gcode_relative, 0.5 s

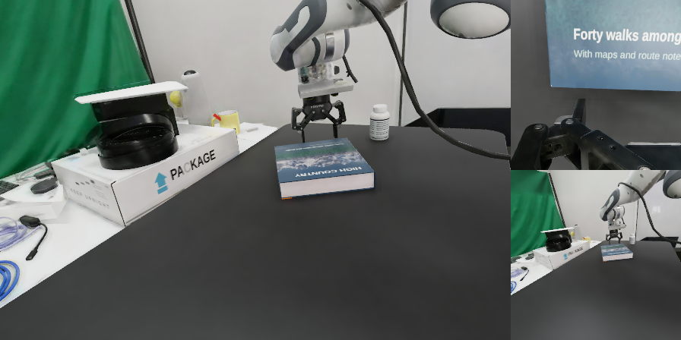R 675 -380 39, -3 0 -100, 83 56 -2, 90. Camera 316 429 354, 55 -73 -40, -83 -55 -13

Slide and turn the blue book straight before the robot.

G91 G1 X-18.2 Y25.2 Z-8.7 A0.1 B0.2 C-0.9 S89.7
